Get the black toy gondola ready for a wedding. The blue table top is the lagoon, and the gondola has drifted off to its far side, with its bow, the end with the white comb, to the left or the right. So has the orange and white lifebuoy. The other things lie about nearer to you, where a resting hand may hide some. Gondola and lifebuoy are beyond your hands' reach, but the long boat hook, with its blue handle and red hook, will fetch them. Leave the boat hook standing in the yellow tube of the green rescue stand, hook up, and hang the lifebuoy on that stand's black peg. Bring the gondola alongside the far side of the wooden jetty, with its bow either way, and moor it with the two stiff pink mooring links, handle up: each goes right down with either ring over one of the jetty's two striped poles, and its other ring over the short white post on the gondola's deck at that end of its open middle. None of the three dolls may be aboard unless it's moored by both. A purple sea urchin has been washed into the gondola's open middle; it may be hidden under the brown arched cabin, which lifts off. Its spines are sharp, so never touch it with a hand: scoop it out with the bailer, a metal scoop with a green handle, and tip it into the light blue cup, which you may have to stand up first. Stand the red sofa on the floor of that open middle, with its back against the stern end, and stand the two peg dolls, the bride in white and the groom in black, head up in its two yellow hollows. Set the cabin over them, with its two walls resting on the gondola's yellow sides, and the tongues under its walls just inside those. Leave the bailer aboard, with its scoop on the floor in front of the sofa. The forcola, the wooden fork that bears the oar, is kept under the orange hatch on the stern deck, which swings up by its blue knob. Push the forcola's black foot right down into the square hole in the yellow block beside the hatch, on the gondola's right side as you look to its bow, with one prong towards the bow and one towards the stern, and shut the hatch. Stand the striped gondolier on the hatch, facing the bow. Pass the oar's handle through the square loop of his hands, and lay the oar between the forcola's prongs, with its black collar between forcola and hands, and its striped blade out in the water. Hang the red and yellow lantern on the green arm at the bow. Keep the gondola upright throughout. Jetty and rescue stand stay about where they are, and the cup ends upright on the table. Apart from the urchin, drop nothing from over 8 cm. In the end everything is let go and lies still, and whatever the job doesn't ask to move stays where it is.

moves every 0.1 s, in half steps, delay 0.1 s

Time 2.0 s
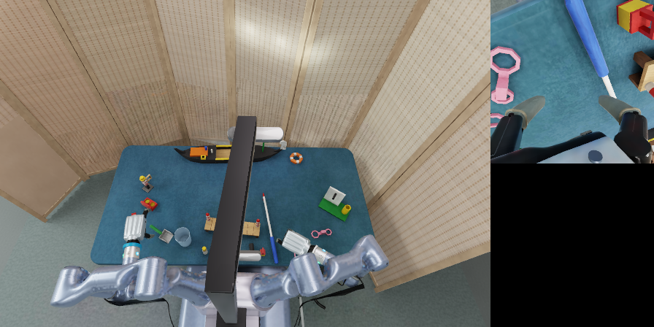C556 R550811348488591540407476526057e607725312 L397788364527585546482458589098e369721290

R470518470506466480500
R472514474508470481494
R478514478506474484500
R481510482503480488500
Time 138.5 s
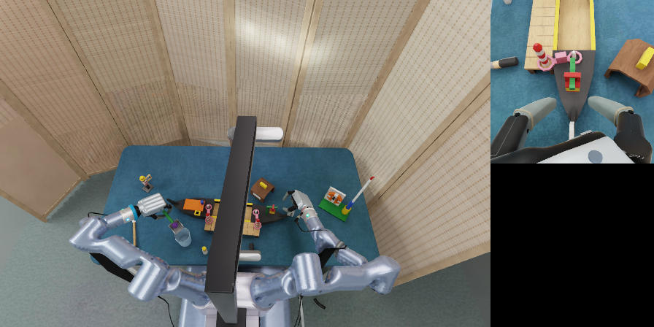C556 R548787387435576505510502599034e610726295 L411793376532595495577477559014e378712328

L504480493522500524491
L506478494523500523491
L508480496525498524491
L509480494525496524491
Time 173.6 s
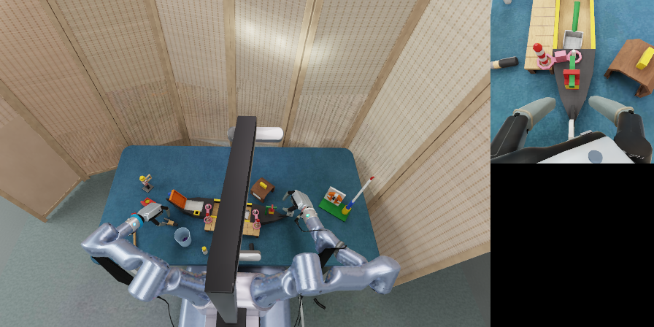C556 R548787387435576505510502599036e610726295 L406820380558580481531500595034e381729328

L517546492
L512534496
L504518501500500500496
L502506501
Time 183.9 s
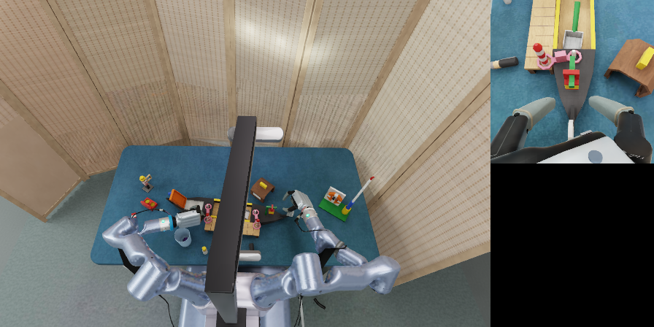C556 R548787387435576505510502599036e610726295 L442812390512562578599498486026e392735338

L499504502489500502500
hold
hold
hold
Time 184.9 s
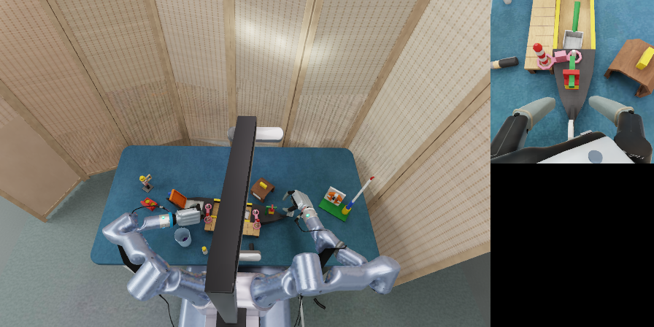C556 R548787387435576505510502599036e610726295 L441813390512567573599498486028e393732340

hold
L500486493
L499472487
L496458485
L495452482
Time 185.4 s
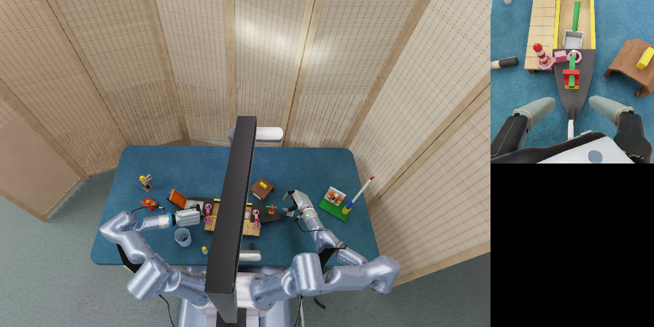C556 R548787387435576505510502599036e610726295 L442809388512567573599498485029e391728340

L492456487495496497500
L489466495490492493500
L485468504483488489500
L482468509478484483500
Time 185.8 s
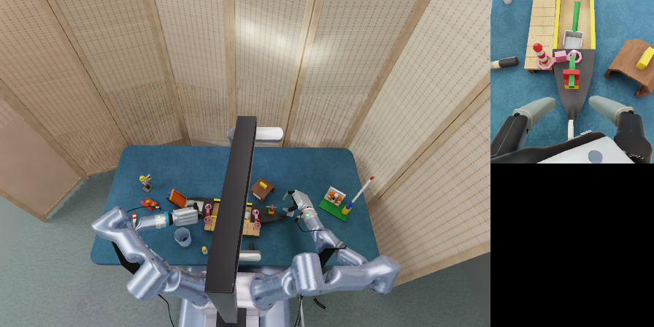C556 R548787387435576505510502599036e610726295 L440802386512571569599494489029e389720340

L480470515478482483500
L480476515478482483500
L480478515478484483500
L481478514480484484500
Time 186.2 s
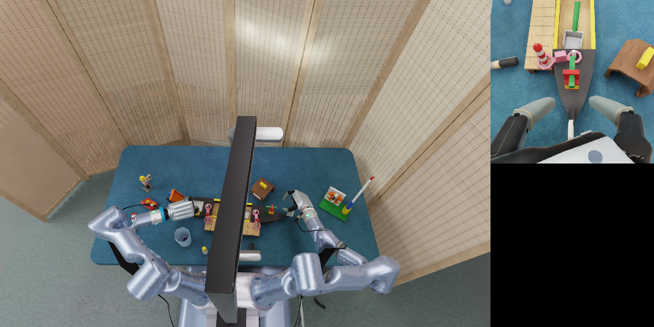C556 R548787387435576505510502599036e610726295 L437797387514581557598480503029e387718340

L482478517481484485500
L482478517482484483500
L483480515482486483500
L484482513483486486500
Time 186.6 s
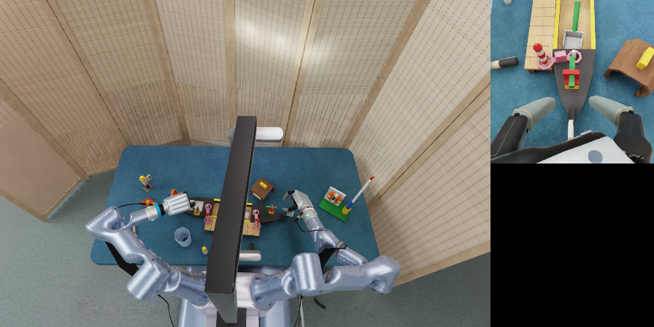C556 R548787387435576505510502599036e610726295 L433793389519587545594470517029e386717339

L484482513485486487500
L484484513483486486500
L484486513483486486500
L483486515483486486500
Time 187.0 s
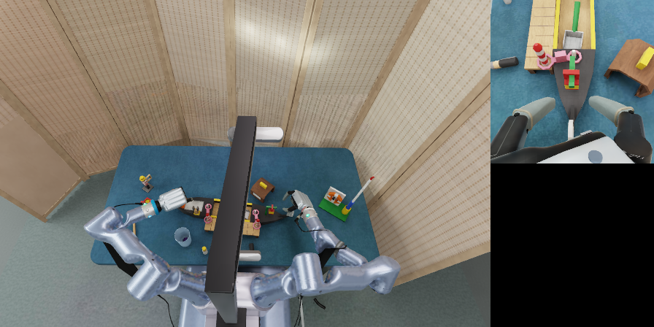C556 R548787387435576505510502599036e610726295 L431791391524590535588464530029e386716338

L483486515483486486500
L483488515483486486500
L483490515483486486500
L480490515481484485500
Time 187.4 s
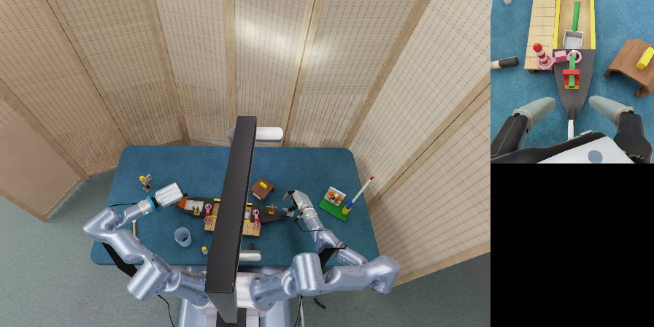C556 R548787387435576505510502599036e610726295 L428789393531592525581461543029e385715337

L480492515481484485500
L480492515480484487500
L481494514478484486500
L480494515480484484500
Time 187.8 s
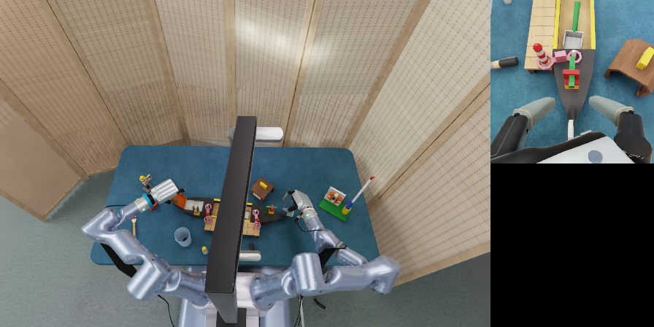C556 R548787387435576505510502599036e610726295 L425787395540591514571460558029e384715336

L480498515481484485500
L481500514478484486500
L481500514477484484500
L480498515480482484500
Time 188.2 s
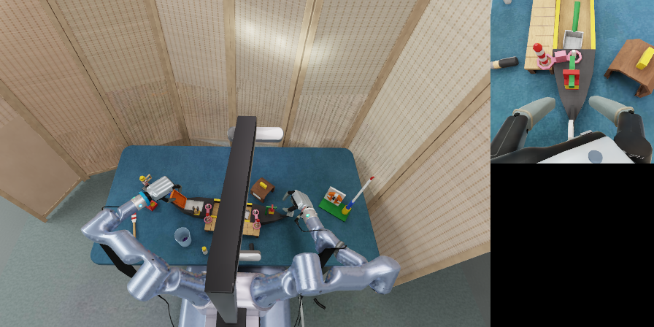C556 R548787387435576505510502599036e610726295 L421787397550587504559463571029e384716336

L477500516480482484500
L478502514475482483500
L478504514477482484500
L478506514477484484500
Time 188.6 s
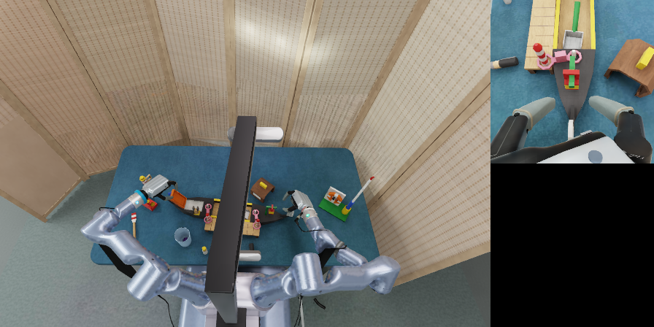C556 R548787387435576505510502599036e610726295 L418787400560580496545470584029e384716336

L477504516476482482500
L478508514475482483500
L479510513475482483500
L481508514477484484500
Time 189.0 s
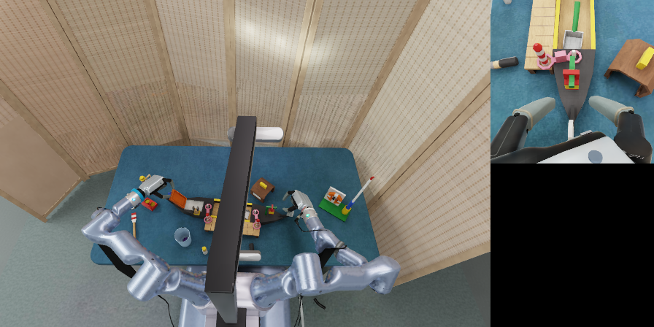C556 R548787387435576505510502599036e610726295 L414788403572569490531481593029e384717336

L489506509487490491500
L490504508490492493500
L490504508488490489500
L487506508487490491500
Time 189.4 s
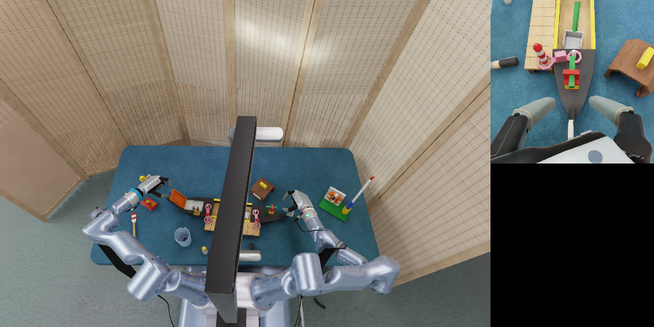C556 R548787387435576505510502599036e610726295 L412789404578562489523489597029e384718336

L487506508487490491500
L487504508487490491500
L489504509485490490500
L493504507492494494500
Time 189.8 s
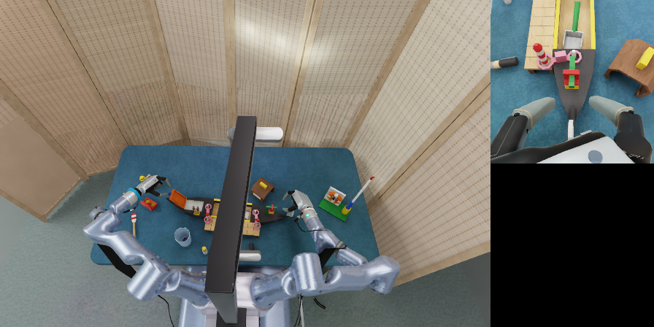C556 R548787387435576505510502599036e610726295 L409789406583554488515498599029e384719336

L498502503
hold
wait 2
L488518507
L479532513
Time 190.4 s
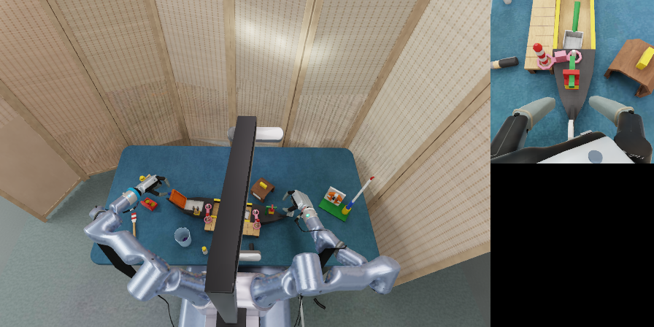C556 R548787387435576505510502599036e610726295 L408790407584553489513500599029e385720336

L485532504
L504530498
L511526498
L514526497
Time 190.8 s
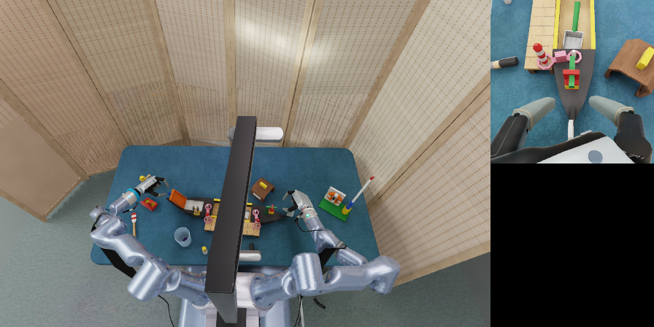C556 R548787387435576505510502599036e610726295 L407796408584553488514500599029e386729335

L510520499
L507514500
L506512502
L506512502
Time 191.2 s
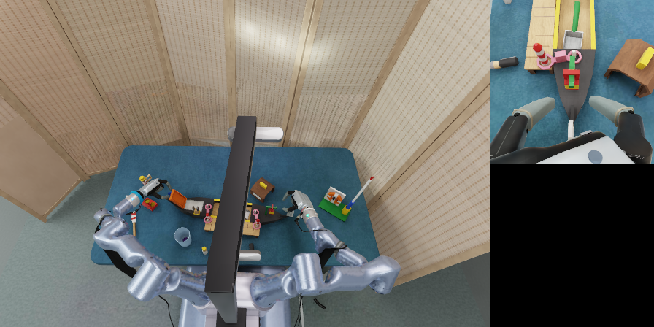C556 R548787387435576505510502599036e610726295 L409800407584553488514500599029e387732335

L506512502
L504512501
L503508502
L502504501500500500496
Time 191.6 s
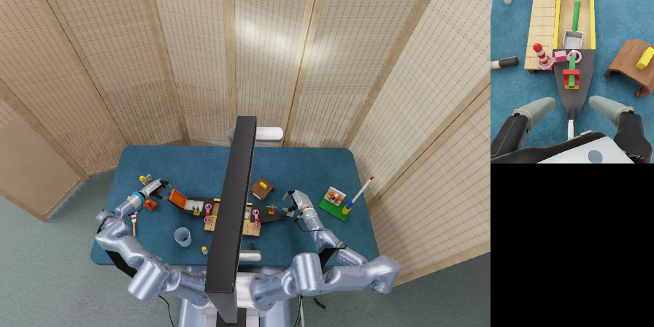C556 R548787387435576505510502599036e610726295 L410802407584553488514500599029e388734335

hold
hold
hold
hold
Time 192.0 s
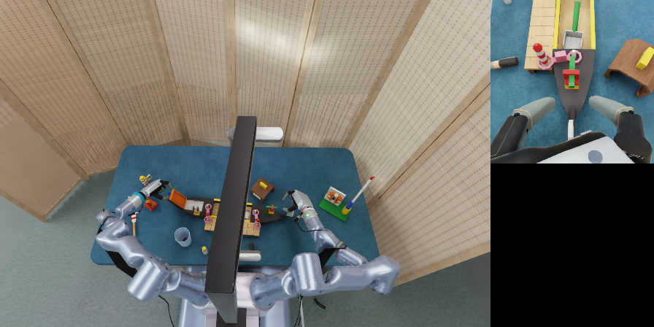C556 R548787387435576505510502599036e610726295 L410802407584553488514500599029e388734334

hold
L498500499500500500472
L500500500500500500472
L500500500500500500490
L500500500500500500490
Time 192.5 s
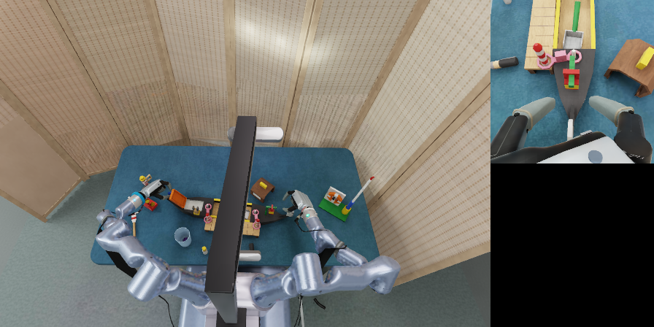C556 R548787387435576505510502599036e610726295 L410802407584553488514500599014e388733335

L500500500500500500490
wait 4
L510492499502500516490
L520484499503500531490
L527478496503498536490
L528480497503498536490
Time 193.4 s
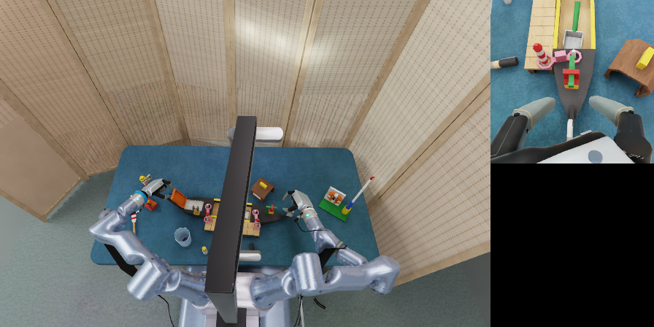C556 R548787387435576505510502599036e610726295 L412800407575566490514499599014e387720338

L528482497502498533490
L529482496502498533490
L531484497502498533490
L531486497502498533490
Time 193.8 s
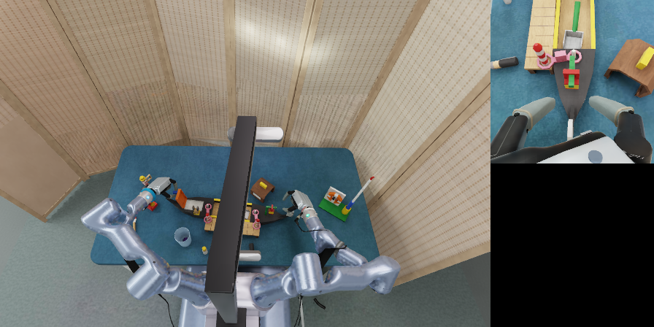C556 R548787387435576505510502599036e610726295 L418798406554584493515499599014e389703341

L533488498502496533490
L533490498502496533490
L533492498503496531490
L533494498505498532490
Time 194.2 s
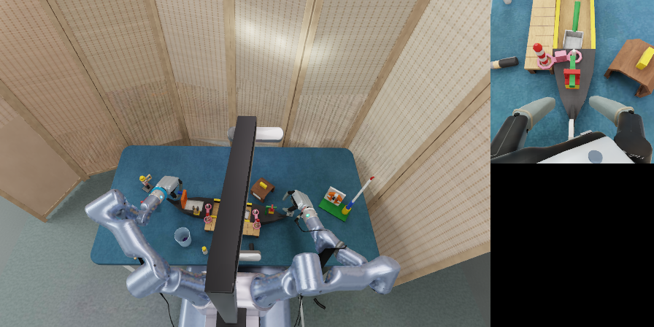C556 R548787387435576505510502599036e610726295 L423797405530595495514501599014e397694344

L534498499505498532490
L536500500507498533490
L537502498507498533490
L536504497507498533490
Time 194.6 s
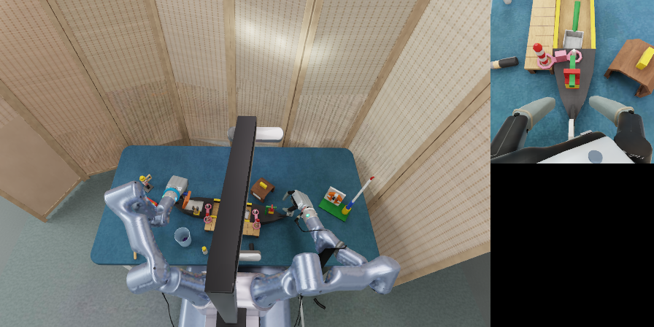C556 R548787387435576505510502599036e610726295 L429797404505600499514501599014e411693351

L536506497505500535490
L536508497505500535490
L534512499505500535490
L533514498505500535490
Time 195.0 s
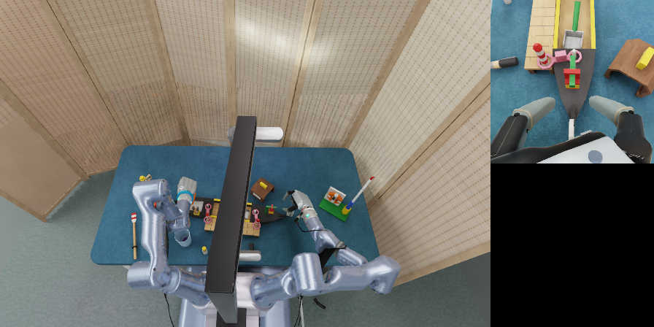C556 R548787387435576505510502599036e610726295 L434799404478598502513501599014e430697356

L531516497505500535490
L531518497505500535490
L528520497507500533490
L527520496506500531490
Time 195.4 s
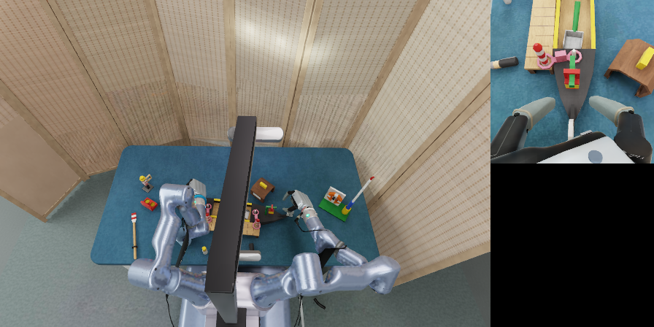C556 R548787387435576505510502599036e610726295 L439802403453588505513501599014e447706356

L524522497506500531490
L521522497505500528490
L514514497503500514490
L511512498501500513490
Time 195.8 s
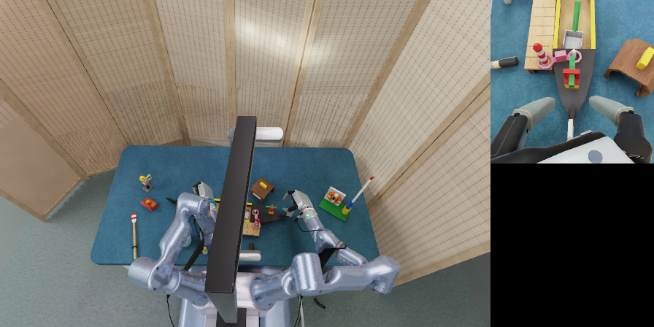C556 R548787387435576505510502599036e610726295 L442806403436576508513500599014e459717352

L512514496502500516490
L512516496503500517490
L509510497501500510490
L509510497501500510490
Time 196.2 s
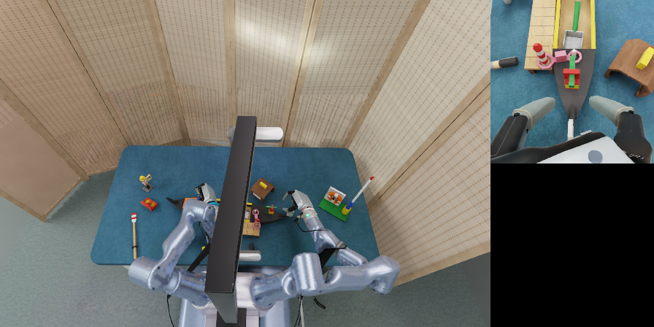C556 R548787387435576505510502599036e610726295 L444808403428569509513500599014e463724349

L509512497501500513490
L511514498503500514490
L508510498501500510490
L506506499e494514498
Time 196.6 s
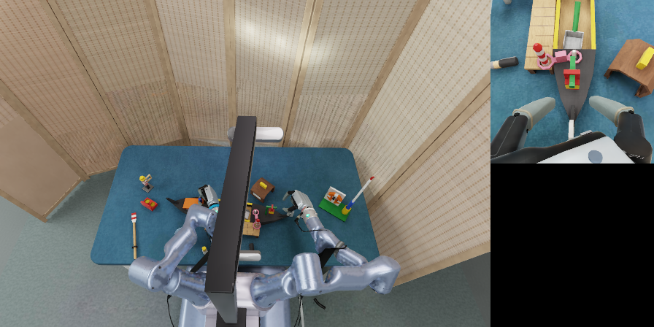C556 R548787387435576505510502599036e610726295 L445810403422562510513500599014e465729346

L504504498e491506503
L503502499
L503502499
L503502499
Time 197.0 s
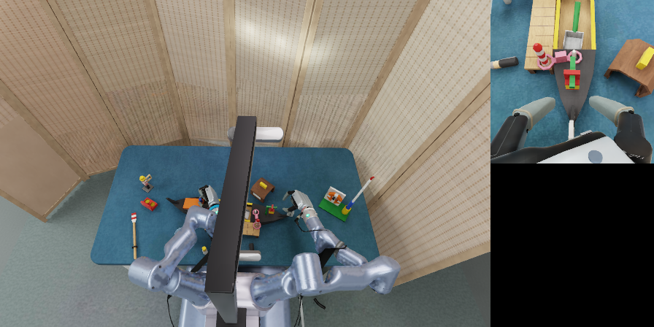C556 R548787387435576505510502599036e610726295 L445810403421561510513500599014e465731346

L503502499
L503502499
L503502499
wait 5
L503502499500502500522
L503502499500500500522
L500500500500500500515
L494494501502498501505
L493494500
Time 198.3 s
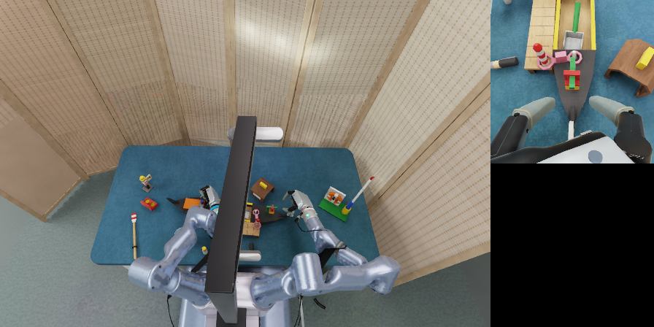C556 R548787387435576505510502599036e610726295 L446811402422562510514501599026e465730346

L492494502
L493494503
L500480500
L507464500
L514444500
L514434500
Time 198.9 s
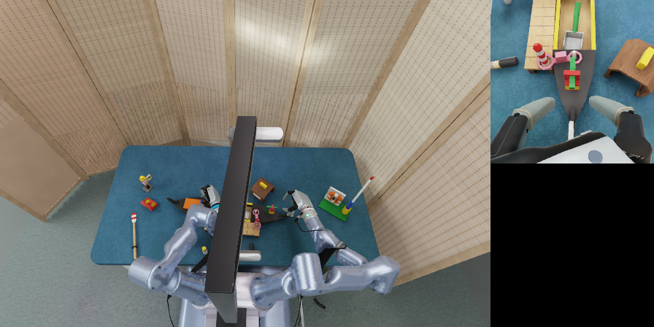C556 R548787387435576505510502599036e610726295 L448808402422562510514502599026e465727347

L477448502499502494500
L437468504494506487500
L412484506492506487500e417448545
L413490507491506489500e409460538
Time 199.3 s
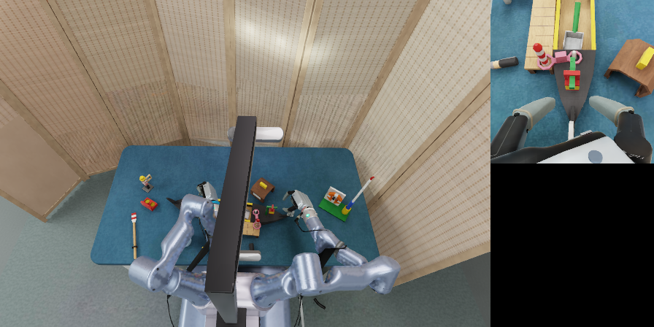C556 R548787387435576505510502599036e610726295 L444801402428569510517503598026e460716352

L435494504493504493500
L435496507496504492500
L431502506493506488500
L410502505492504490500
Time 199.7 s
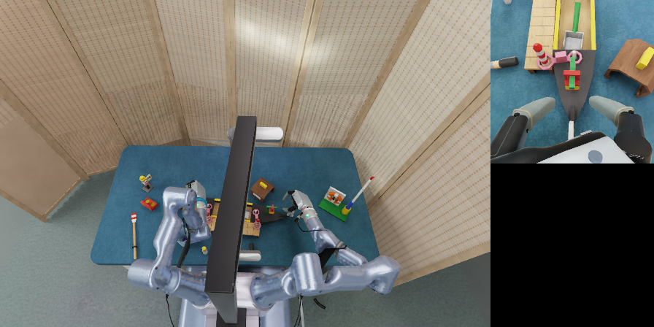C556 R548787387435576505510502599036e610726295 L432801402435576509523508597026e446710357

L441498506496502495500
L440500503496504495500
L435506504493508488500
L411504503492504490500
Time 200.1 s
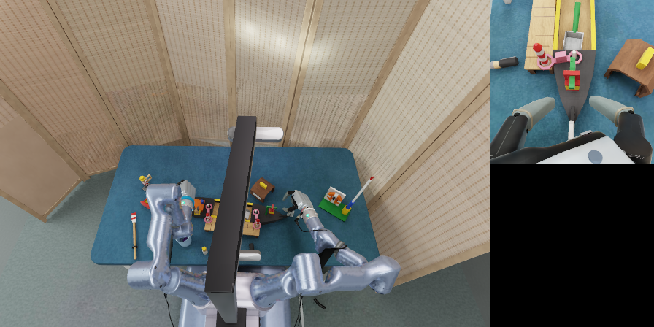C556 R548787387435576505510502599036e610726295 L421803403442581508528510596026e433705358

L417504505492506490500
L417504505492506487500
L419502506492504490500e416480475
L419502506494506491500
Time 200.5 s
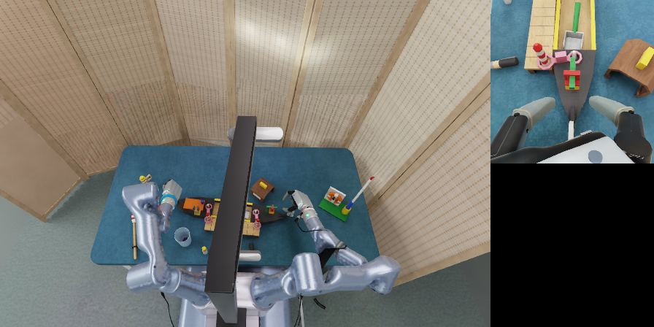C556 R548787387435576505510502599036e610726295 L406805403452587504533514593026e416701355

L419506506493506488500
L417506505493506493500
L419504506493508493500
L422506505492508490500
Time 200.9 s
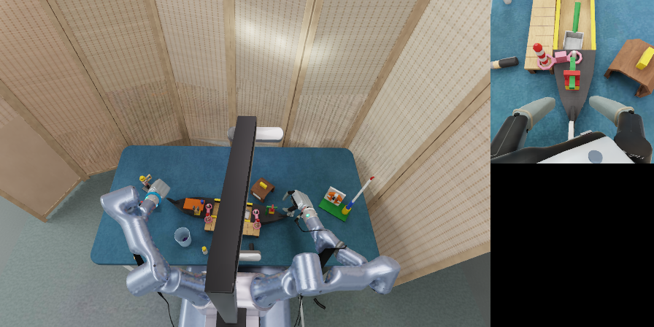C556 R548787387435576505510502599036e610726295 L393807404461592501539515591026e402699349

L421504503494508494500
L450502500497506498500
L461502500498504499500
L463502504498504496500
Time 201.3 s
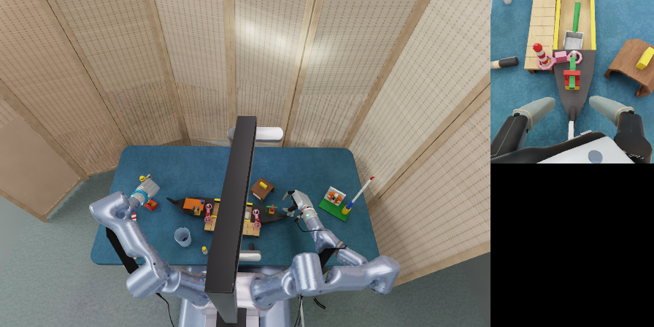C556 R548787387435576505510502599036e610726295 L382808404468595498543517589026e395701345

L460504502498504496500
L470502502499504497500
L477502502498504499500
L482500502498504499500
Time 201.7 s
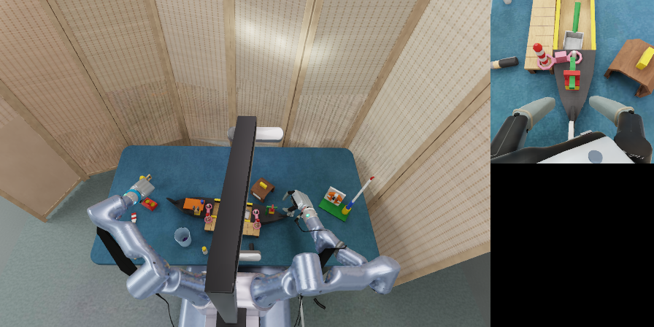C556 R548787387435576505510502599036e610726295 L376809405471596496545517588026e392705344

L483500503
L484500502499502497500
L484502502
L484500502500504500500
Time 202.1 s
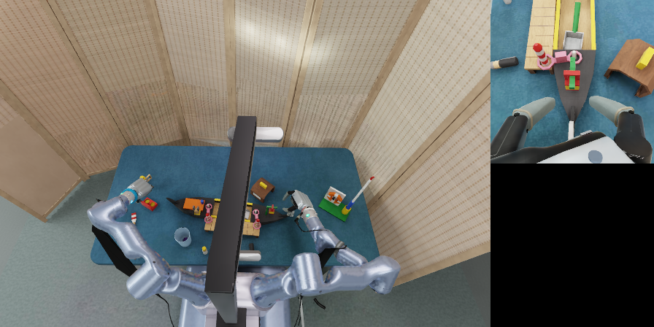C556 R548787387435576505510502599036e610726295 L373809405473596495546517587026e391707343

L493500500
L497498501
hold
hold
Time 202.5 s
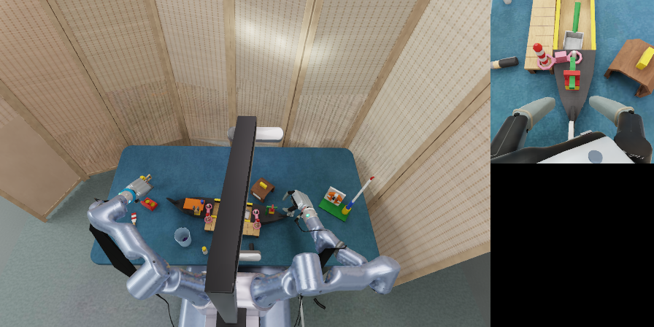C556 R548787387435576505510502599036e610726295 L372810405473596495547518586026e391709343

hold
L496522499
L489544498501498498500
L492554494
L494546498
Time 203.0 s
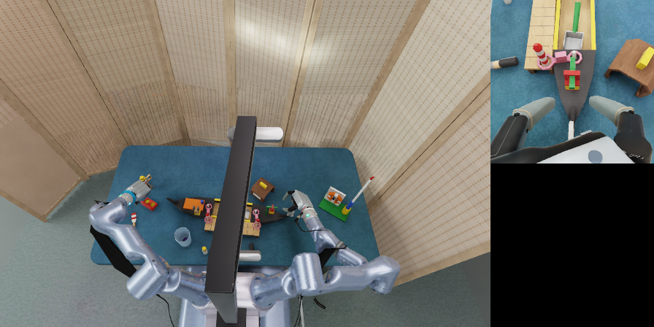C556 R548787387435576505510502599036e610726295 L370815404473596495547518586027e390714342

L497534501
L497526501
L499512502500498500496
hold
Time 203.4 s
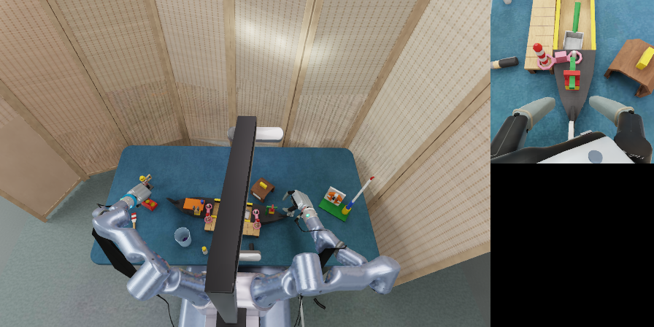C556 R548787387435576505510502599036e610726295 L369822404473596495547518587027e390721341

hold
L499496504
L499496504
L501498503
L501498503502500501475
